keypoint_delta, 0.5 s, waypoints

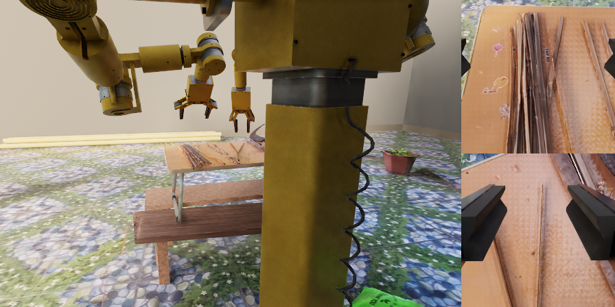R 57 195 1274, 6 86 50, 99 0 -12, 46. L -151 116 1081, -23 65 73, 96 0 30, 91. Camera 272, 0 24 97, 100 0 0

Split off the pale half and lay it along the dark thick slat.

R493555485513502501503501495 L500500500
